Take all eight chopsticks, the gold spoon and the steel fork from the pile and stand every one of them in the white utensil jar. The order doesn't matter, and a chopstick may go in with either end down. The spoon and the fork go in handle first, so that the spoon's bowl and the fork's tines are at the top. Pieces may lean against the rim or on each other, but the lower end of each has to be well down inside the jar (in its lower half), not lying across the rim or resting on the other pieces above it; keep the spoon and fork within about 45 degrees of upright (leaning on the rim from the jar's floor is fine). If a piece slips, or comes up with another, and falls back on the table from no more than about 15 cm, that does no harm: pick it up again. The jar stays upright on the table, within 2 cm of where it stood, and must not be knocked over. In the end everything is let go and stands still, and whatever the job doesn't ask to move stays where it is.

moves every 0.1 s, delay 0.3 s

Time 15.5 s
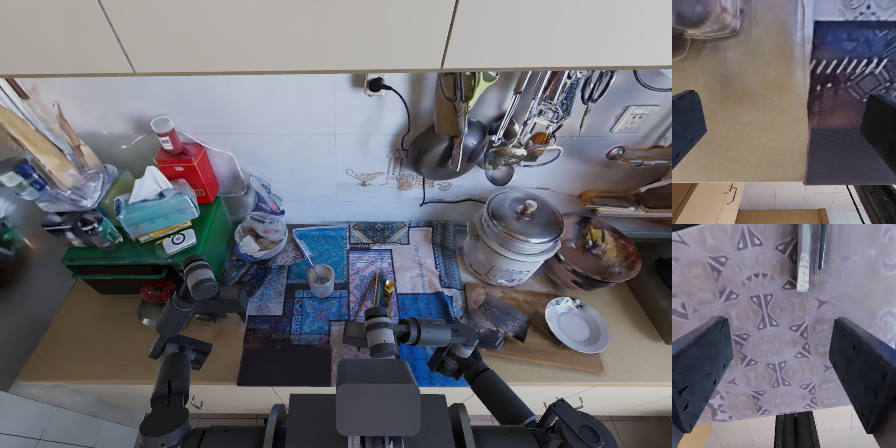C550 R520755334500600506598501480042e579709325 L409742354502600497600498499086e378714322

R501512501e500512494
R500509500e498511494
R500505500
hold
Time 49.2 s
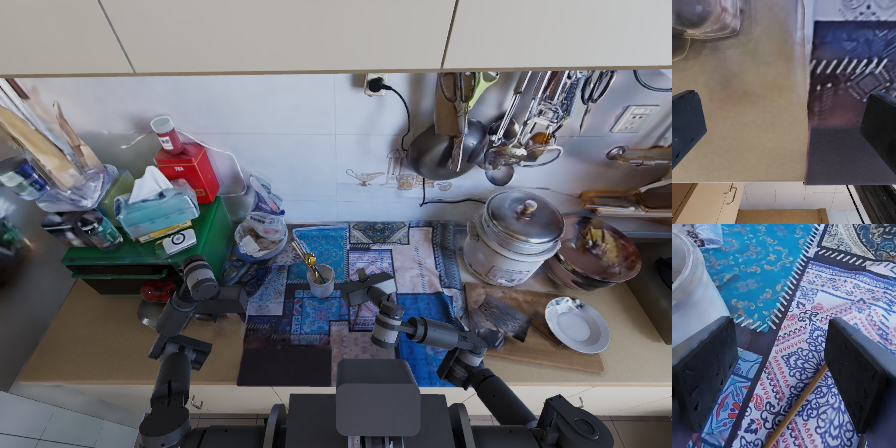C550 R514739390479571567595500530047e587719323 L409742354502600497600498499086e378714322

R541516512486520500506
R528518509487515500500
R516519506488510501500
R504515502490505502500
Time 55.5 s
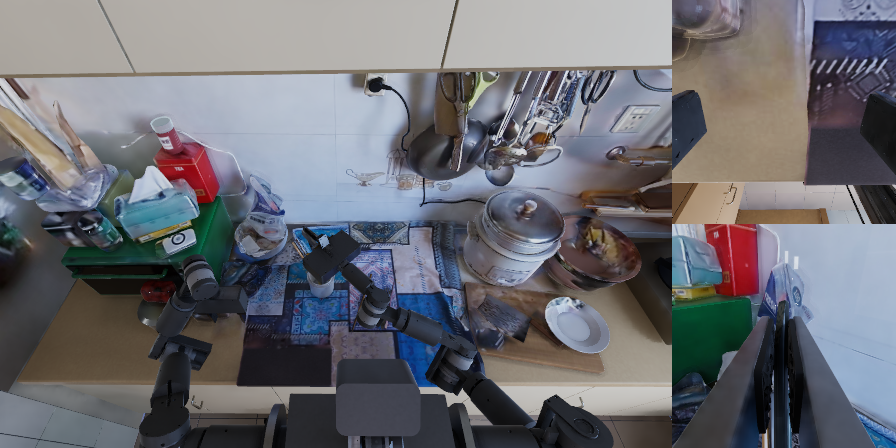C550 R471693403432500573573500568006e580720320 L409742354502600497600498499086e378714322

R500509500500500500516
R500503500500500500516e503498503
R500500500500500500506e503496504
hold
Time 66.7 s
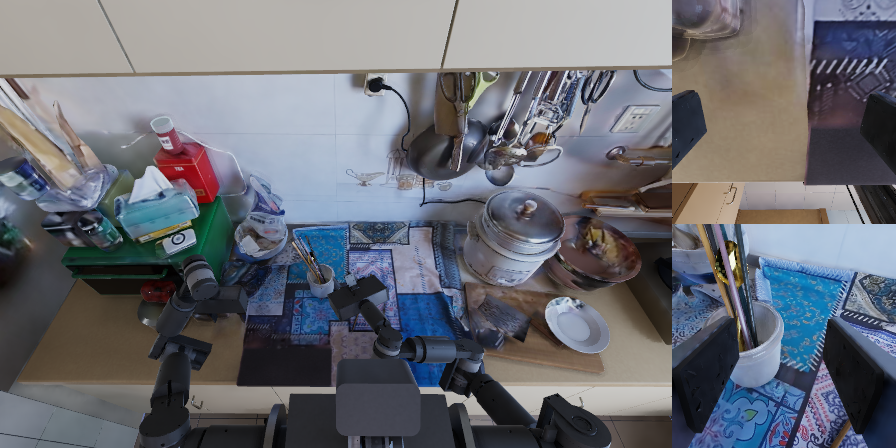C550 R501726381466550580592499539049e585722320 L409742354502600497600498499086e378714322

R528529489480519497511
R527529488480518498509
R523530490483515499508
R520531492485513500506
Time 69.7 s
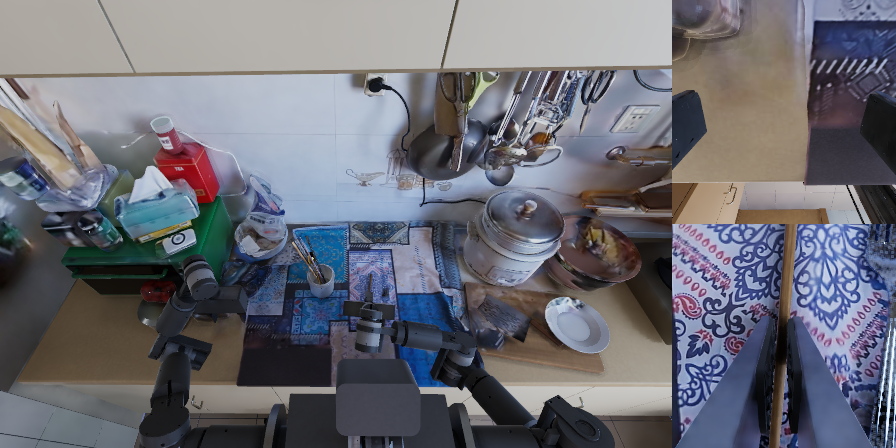C550 R522762373505588547599500490005e580716322 L409742354502600497600498499086e378714322

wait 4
R500493500501500500496
R500486500503500500496
R498473502509494500496
R495462504514488499496
R490459506517484500496
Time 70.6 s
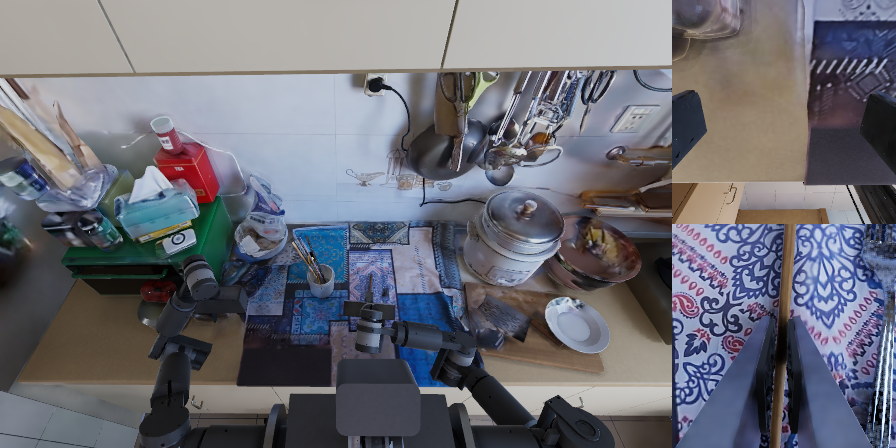C550 R522761372505588547599499489005e580716322 L409742354502600497600498499086e378714322

R486459507519481502496
R481461509520480503496
R478464512520481504496e519511500
R475466515521482506496e519517496
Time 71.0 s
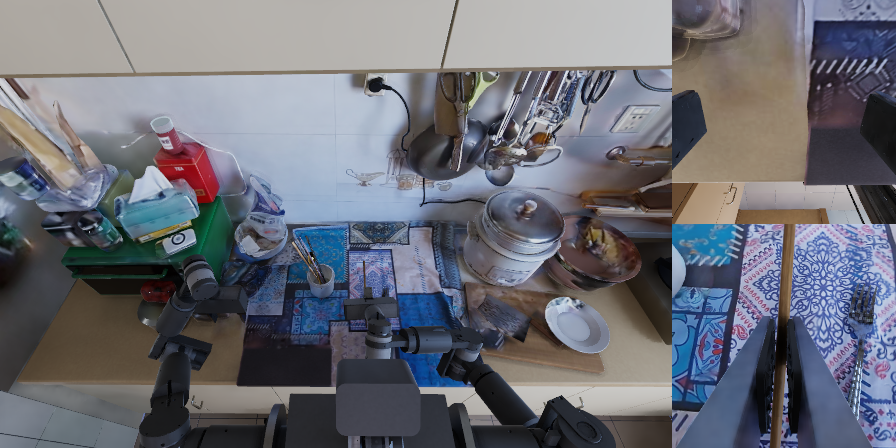C550 R518745374494576565600501509005e584715325 L409742354502600497600498499086e378714322

R471469515520483508496
R469469515520483509496
R468469515520483510496e522517493
R464471518519484512496e515521489
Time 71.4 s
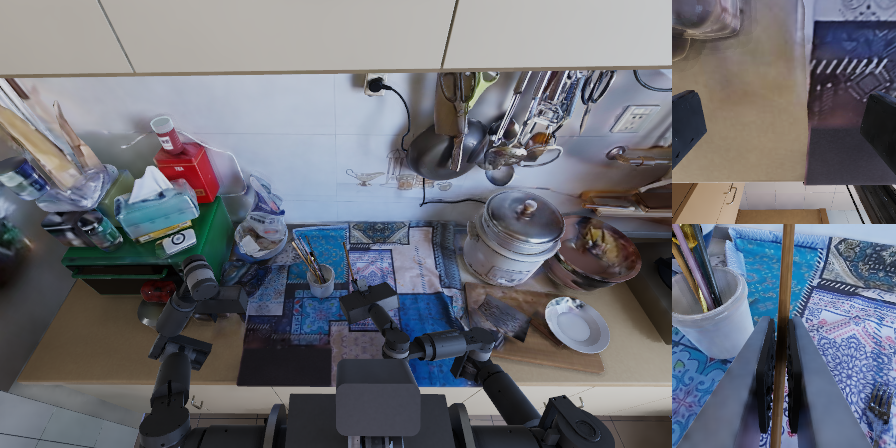C550 R508728380468550580593500537005e593718325 L409742354502600497600498499086e378714322

R462475520518484514496
R461482521516487512496
R462491521513492510496
R471497515508495506496
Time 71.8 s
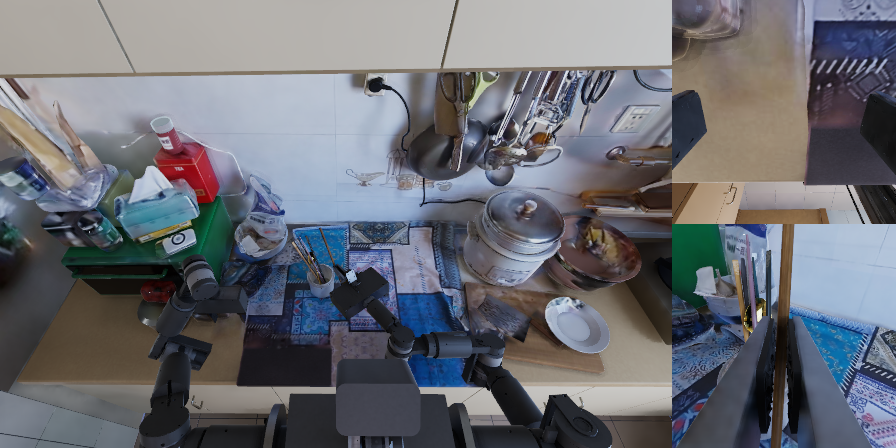C550 R492716387441518579580500560005e600723323 L409742354502600497600498499086e378714322

R481500508505497502496
R492501505
R498500500
hold
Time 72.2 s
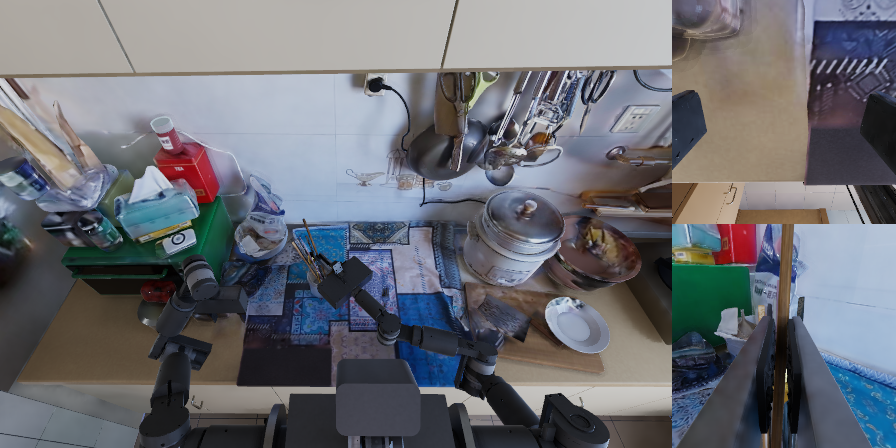C550 R480713395432499573573499568005e596728319 L409742354502600497600498499086e378714322

hold
hold
hold
R500506500
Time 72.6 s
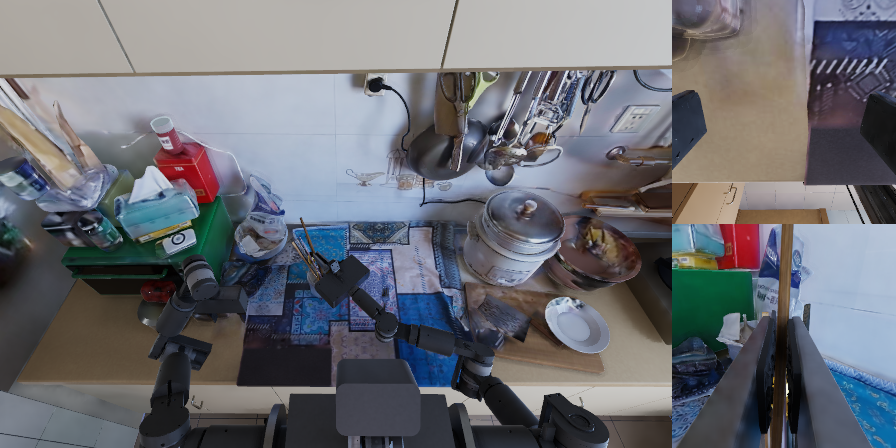C550 R478713396432497573573499568005e594729318 L409742354502600497600498499086e378714322

R501512500
R501523498
R502532498
R502534498
R502533497e502506494
R501526498e503501500
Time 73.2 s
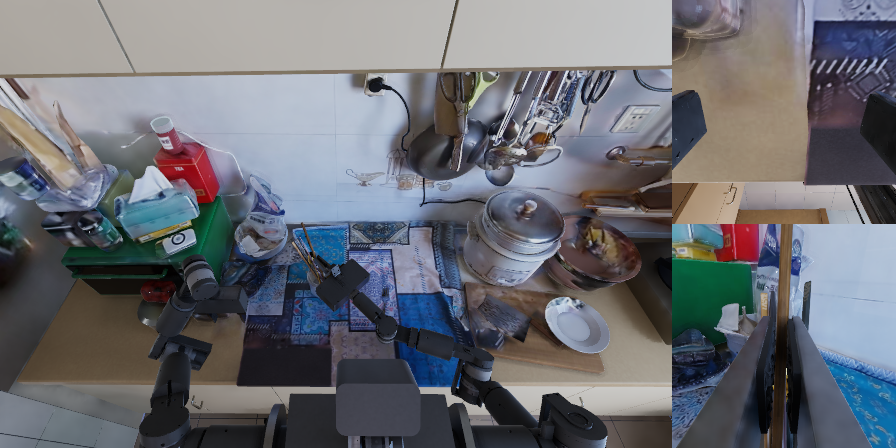C550 R479722395432497573573499568005e594732316 L409742354502600497600498499086e378714322

R501518500
R501508499500500500516
R500502500500500500516
R500500500500500500506
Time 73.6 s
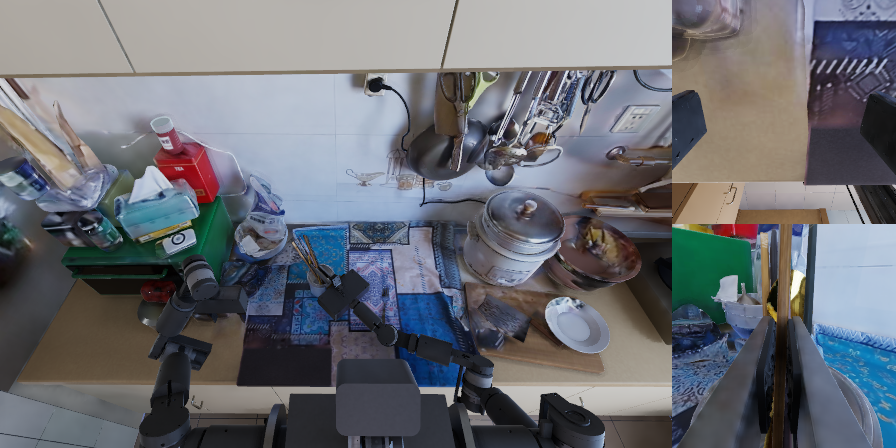C550 R479732394432497573573500568005e595735313 L409742354502600497600498499086e378714322

hold
hold
hold
hold
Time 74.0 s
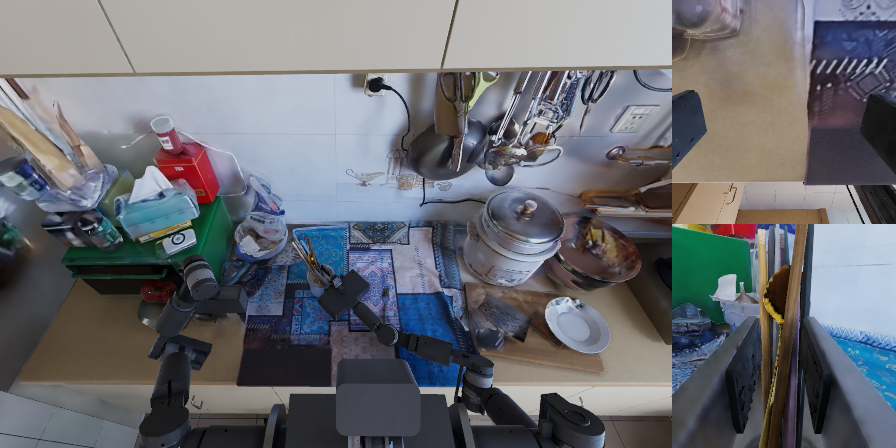C550 R479733395432497573573499568020e595735313 L409742354502600497600498499086e378714322

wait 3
R504498496499501499500
R508497491498501498500
R519495482494503496507
R529494475491505493507
R535502476485509491508
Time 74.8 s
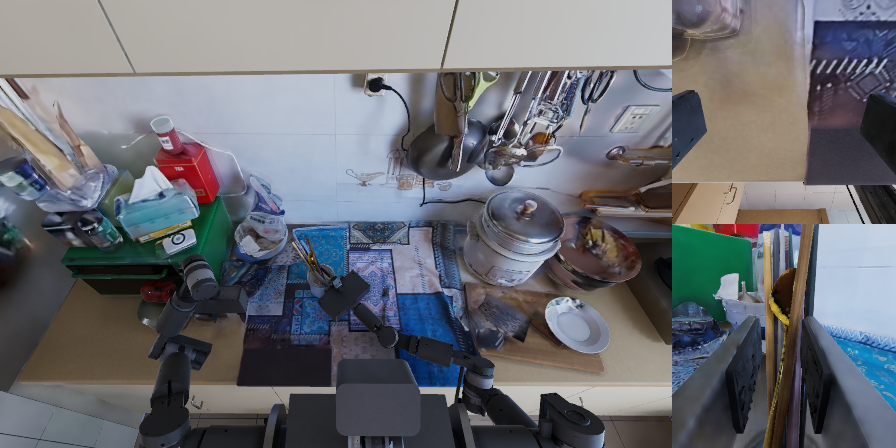C550 R480733393432498573573498568020e596735312 L409742354502600497600498499086e378714322

R539506480482513488506
R536509486481515488505
R532512490481515489500
R530513493480515490505e476482512
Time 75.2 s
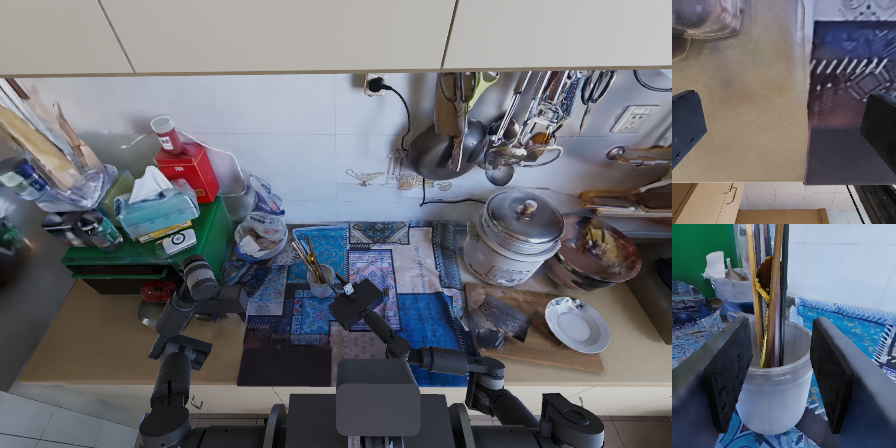C550 R493732384442519579581499559031e602736313 L409742354502600497600498499086e378714322

R529513494480515491500e475478513
R528512495480515492505
R528512495479515493500
R528512494479514495500
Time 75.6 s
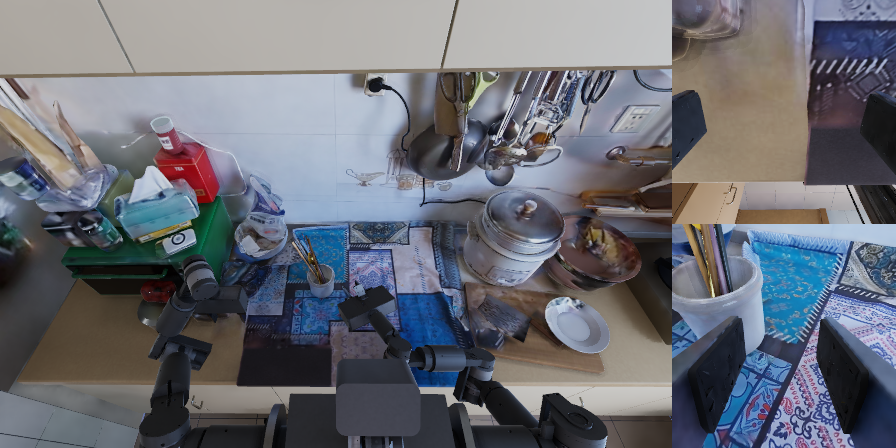C550 R508737380466550580592500540038e594730317 L409742354502600497600498499086e378714322

R528512494479515496500
R527513494479515497507e490479510
R528513494478515498507e495477512
R528512494478515500505
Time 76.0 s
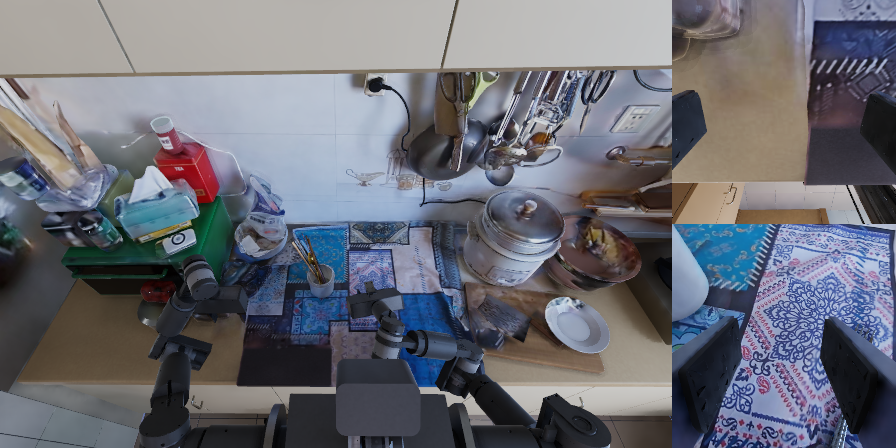C550 R521743378489576565598500517042e585723320 L409742354502600497600498499086e378714322

R528512494478515501500
R521515495479513502500
R514518495479510503500
R505515497485505502500e504485508
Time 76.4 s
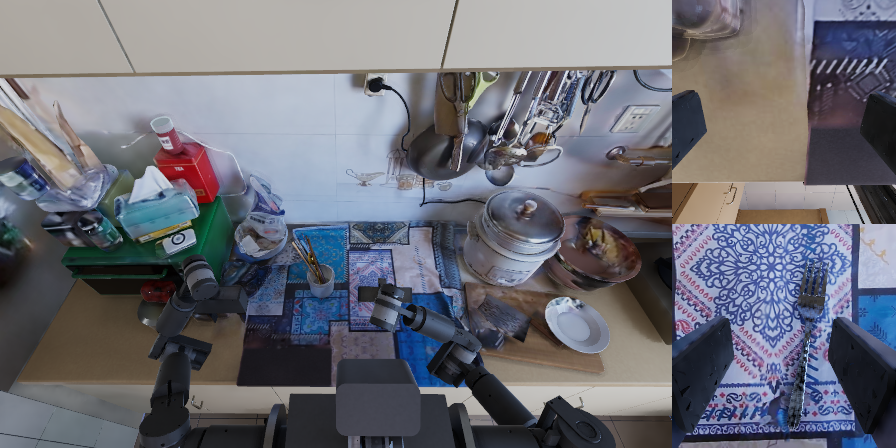C550 R533749375502593537600500494052e582715324 L409742354502600497600498499086e378714322

R498512499491502502500e503487506
R498506500496501501500
hold
hold
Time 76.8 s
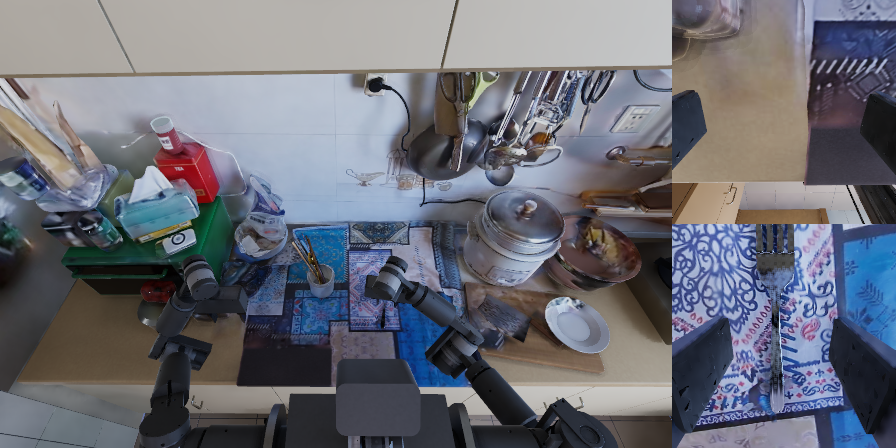C550 R537755373502599511598500482052e582710327 L409742354502600497600498499086e378714322

hold
hold
R500505501500499500468
R499510502500499500468
R499513502500499500489
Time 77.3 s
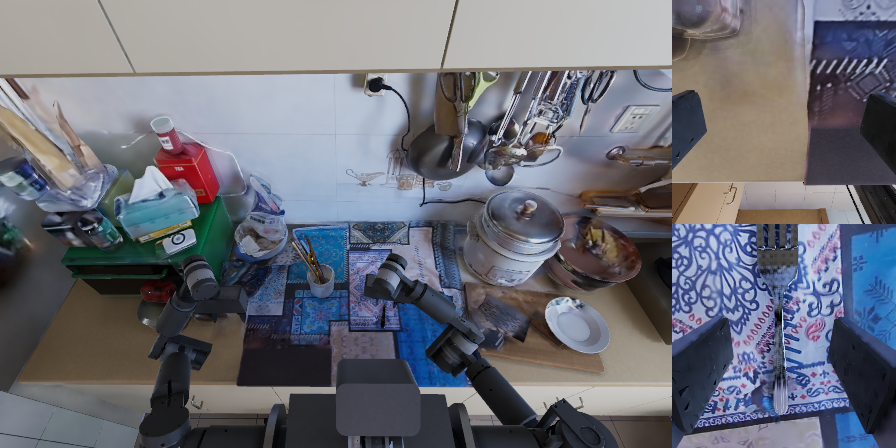C550 R537756374501600509598500481052e582709327 L409742354502600497600498499086e378714322

R499514501
R500511500
R500509500e506500502
R500505500e505498503
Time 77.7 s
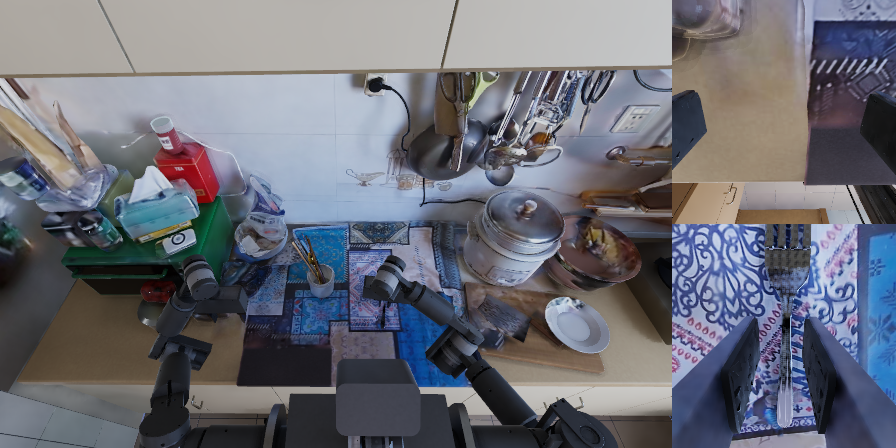C550 R536760374501599510599501483022e582710327 L409742354502600497600498499086e378714322

hold
hold
hold
hold
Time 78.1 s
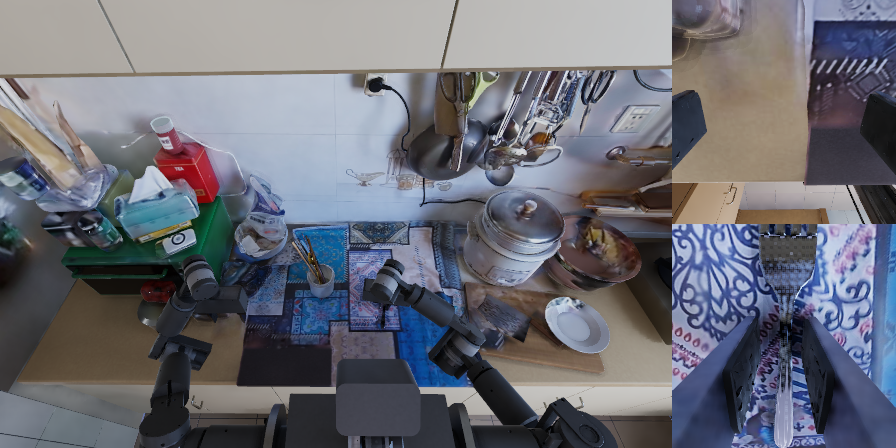C550 R536763374501600510599500484021e584711327 L409742354502600497600498499086e378714322

R500500500500500500479
R500500500500500500479
R500500500500500500493
R500500500500500500493
R500500500500500500493
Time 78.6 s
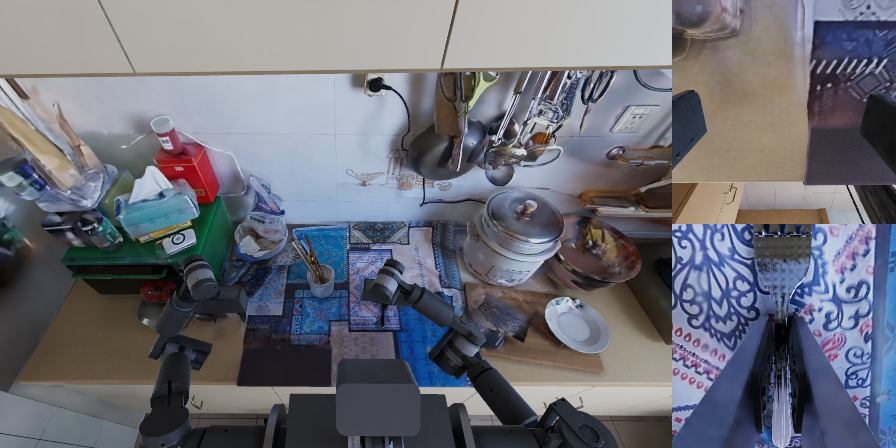C550 R536763374501600510599501484007e584711327 L409742354502600497600498499086e378714322

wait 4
R500494500501500500493
R500488501503500499493
R498477502508495499493
R496466502512490499493
R491464504515485499493
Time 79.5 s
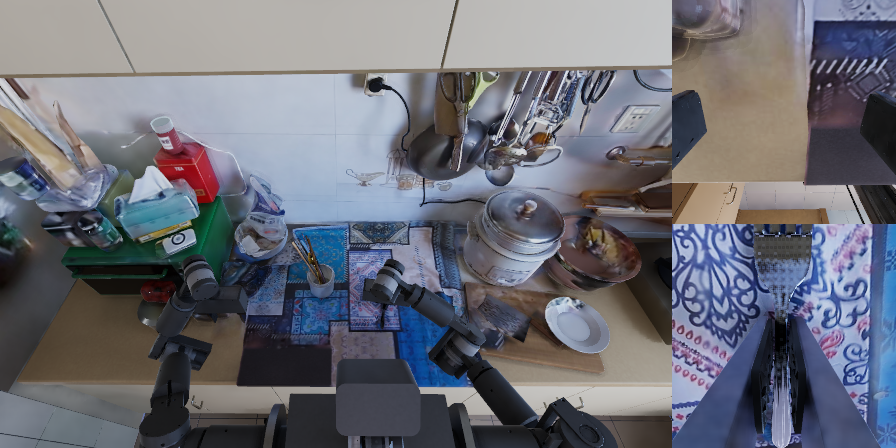C550 R536762374501599511599500483007e584710327 L409742354502600497600498499086e378714322

R485465505517482500493
R480466506517482501493
R476467508518481502494
R469470510519482504494
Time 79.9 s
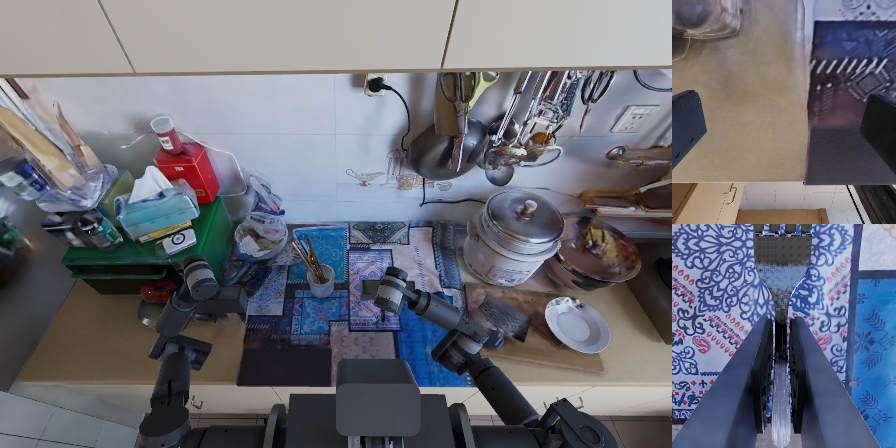C550 R533748375499596529600501501007e586709328 L409742354502600497600498499086e378714322

R465472511519483505494
R461474511519483506494
R459476511519484508494
R457475511518484509494e502516494
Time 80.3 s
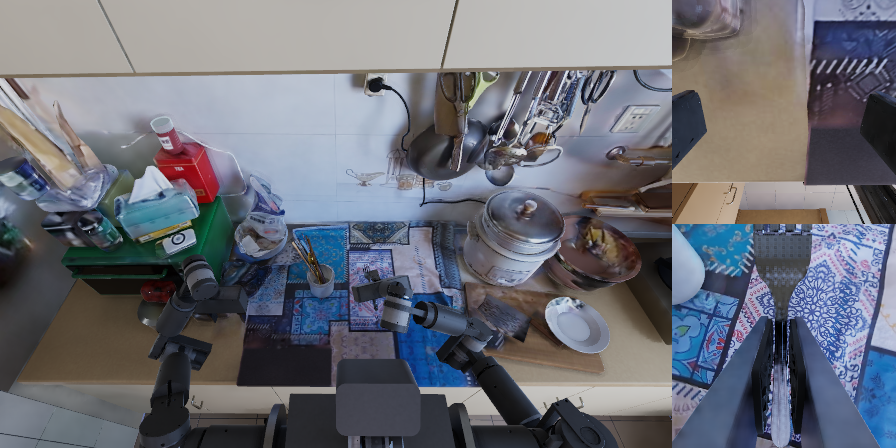C550 R521734379484583553596501528007e588709329 L409742354502600497600498499086e378714322

R457475512517484510494e502518493
R454478514517485512494
R452480517517485512494
R457488517513489510494
